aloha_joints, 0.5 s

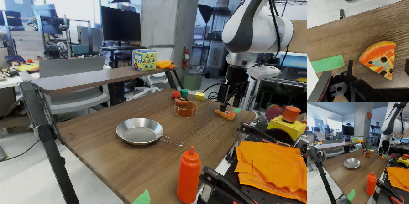R joints -17 27 -10 -134 13 161 -25, 445 -237 31, 0 1 -100, 23 97 1, 81. Camera 262 423 293, 61 -70 -38, -74 -67 6
[-0.291, 0.463, -0.171, -2.344, 0.228, 2.808, -0.429, 0.92]

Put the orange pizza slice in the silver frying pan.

[-0.303, 0.519, -0.155, -2.321, 0.240, 2.847, -0.436, 0.42]
